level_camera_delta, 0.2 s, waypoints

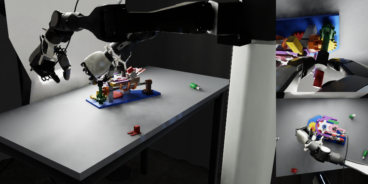R -162 382 1323, -8 83 54, -90 18 -40, 21, tips -13 -95 79, -12 -48 84, -23 -74 14, -41 -74 7, -58 -73 -5. L -281 322 1146, 45 85 29, -88 35 32, 23, tips 12 -96 78, 13 -47 77, 18 -72 14, 35 -73 4, 53 -71 -3. Camera 492, 0 31 95, 100 0 0

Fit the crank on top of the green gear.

R501508499499500500479t500500500i500500500 L500500500500500500505t500501500i500500500m500500500r500500500
